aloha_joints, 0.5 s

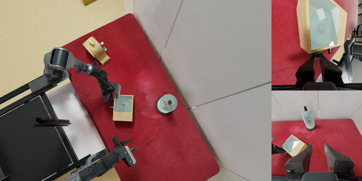R joints 2 35 -32 1 41 -2, 213 -303 258, 75 4 -66, 3 -100 -3, 36. L joints -36 112 -51 -69 34 49, 217 -10 62, -9 -58 -81, -43 -71 56, 11. Camera 283 -223 1397, 8 14 -99, 88 -48 0
[-0.620, 1.956, -0.892, -1.202, 0.591, 0.857, 0.11, 0.033, 0.617, -0.552, 0.015, 0.721, -0.032, 0.36]

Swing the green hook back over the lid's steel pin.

[-0.624, 1.961, -0.890, -1.214, 0.590, 0.855, 0.22, 0.033, 0.617, -0.552, 0.015, 0.721, -0.032, 0.37]
